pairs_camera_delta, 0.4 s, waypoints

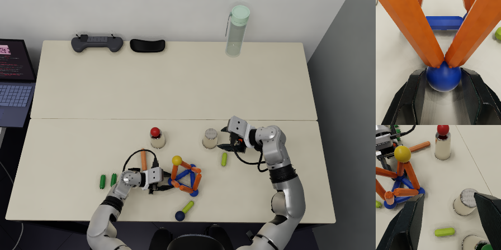R 107 41 880, -76 5 64, 28 -87 40, 50. L -59 200 1010, 88 14 46, 7 91 -41, 34. Camera 1020, -1 -42 -91

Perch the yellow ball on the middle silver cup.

R: position x=-100 y=+49 z=+11 rotation rx=-2.0 ry=+2.6 rz=-24.7 | L: position x=-1 y=+0 z=+0 rotation rx=-0.1 ry=-0.1 rz=+0.0 grip=-33
